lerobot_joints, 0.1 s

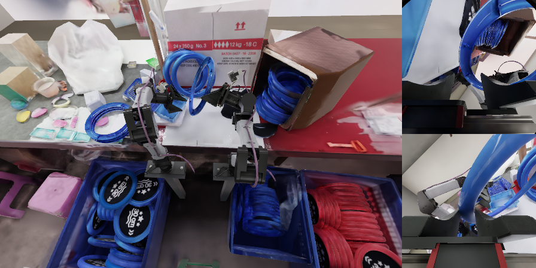R joints -2 56 33 57 -68 68, 221 -26 342, 33 92 20, 81 -17 -57, 36. L joints 15 85 67 -54 60 -20, 293 108 206, 37 -80 -48, 20 -44 88, 70. Camera -308 -52 866, 53 6 -85, 5 -100 -4
{"right_j1.pos": -1.8, "right_j2.pos": 55.7, "right_j3.pos": 33.3, "right_j4.pos": 56.8, "right_j5.pos": -68.4, "right_j6.pos": 67.7, "right_grip.pos": 41, "left_j1.pos": 14.8, "left_j2.pos": 85.4, "left_j3.pos": 67.2, "left_j4.pos": -54.3, "left_j5.pos": 59.8, "left_j6.pos": -20.1, "left_grip.pos": 81}

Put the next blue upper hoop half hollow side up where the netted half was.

{"right_j1.pos": -1.9, "right_j2.pos": 55.5, "right_j3.pos": 33.2, "right_j4.pos": 57.5, "right_j5.pos": -67.4, "right_j6.pos": 67.9, "right_grip.pos": 0, "left_j1.pos": 14.7, "left_j2.pos": 85.3, "left_j3.pos": 66.9, "left_j4.pos": -54.2, "left_j5.pos": 59.9, "left_j6.pos": -20.1, "left_grip.pos": 80}
